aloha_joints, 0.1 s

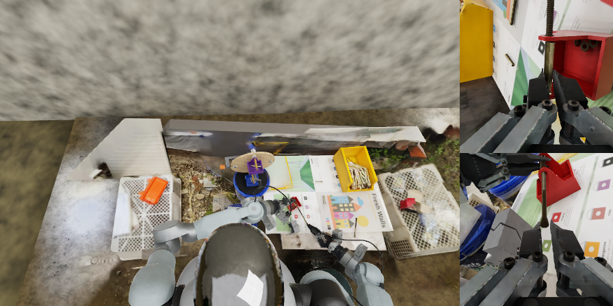R joints -107 53 49 87 55 -3 -55, 264 -352 57, 73 60 -34, 34 -74 -58, 9. L joints 26 -81 48 -82 56 3 27, 387 -297 51, 32 -76 -57, -21 53 -82, 7. Camera 59 8 1267, 44 1 -90, -1 -100 -2
[0.457, -1.414, 0.830, -1.437, 0.981, 0.052, 0.480, 0.08, -1.869, 0.924, 0.847, 1.517, 0.959, -0.059, -0.968, 0.10]

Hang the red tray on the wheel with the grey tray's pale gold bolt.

[0.458, -1.415, 0.830, -1.438, 0.981, 0.051, 0.479, 0.00, -1.861, 0.921, 0.845, 1.516, 0.959, -0.061, -0.970, 0.00]
